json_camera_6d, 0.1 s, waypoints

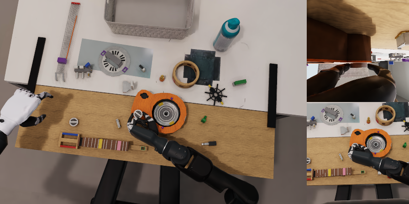R -55 45 990, -13 -75 65, -99 14 -4, 33, tips -17 92 168, -16 148 178, -33 104 137, -39 104 115, -53 104 115. L -349 18 876, 52 19 83, 45 -89 -8, 60, tips 41 96 150, 42 176 145, 50 116 106, 63 116 91, 86 113 82. Camera 1038, 0 -20 -98
{"right": {"position": [-0.055, 0.045, 0.990], "rotation": [0.063, 0.647, 0.760, -0.989, 0.140, -0.038], "gripper": 0.033, "thumb": [-0.017, 0.092, 0.168], "index": [-0.016, 0.148, 0.178], "middle": [-0.033, 0.104, 0.137], "ring": [-0.039, 0.104, 0.115], "little": [-0.053, 0.104, 0.115]}, "left": {"position": [-0.349, 0.018, 0.876], "rotation": [-0.723, -0.418, 0.551, 0.453, -0.888, -0.079], "gripper": 0.060, "thumb": [0.041, 0.096, 0.150], "index": [0.042, 0.176, 0.145], "middle": [0.050, 0.116, 0.106], "ring": [0.063, 0.116, 0.091], "little": [0.086, 0.113, 0.082]}}

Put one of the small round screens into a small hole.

{"right": {"position": [-0.056, 0.046, 0.990], "rotation": [0.002, 0.652, 0.758, -1.000, 0.021, -0.015], "gripper": 0.000, "thumb": [-0.017, 0.092, 0.168], "index": [-0.016, 0.148, 0.178], "middle": [-0.033, 0.104, 0.137], "ring": [-0.039, 0.104, 0.115], "little": [-0.053, 0.104, 0.115]}, "left": {"position": [-0.350, 0.018, 0.876], "rotation": [-0.715, -0.419, 0.560, 0.455, -0.887, -0.083], "gripper": 0.060, "thumb": [0.041, 0.096, 0.150], "index": [0.042, 0.176, 0.145], "middle": [0.050, 0.116, 0.106], "ring": [0.063, 0.116, 0.091], "little": [0.086, 0.113, 0.082]}}
